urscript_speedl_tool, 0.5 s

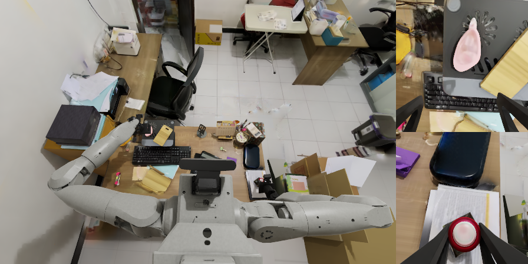R 458 1269 256, -7 70 71, 99 -1 10, 35. L -382 1130 572, -1 97 23, 100 -1 8, 89. Camera 1361, 1 89 45, 100 -1 0

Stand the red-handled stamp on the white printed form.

speedl(in_tool([-0.001, -0.009, -0.002, 0.01, -0.01, 0.01]), a=5) # right
rq_move(99) # right
speedl(in_tool([-0.004, -0.001, 0.005, 0.00, -0.01, 0.00]), a=5) # left
rq_move(0) # left
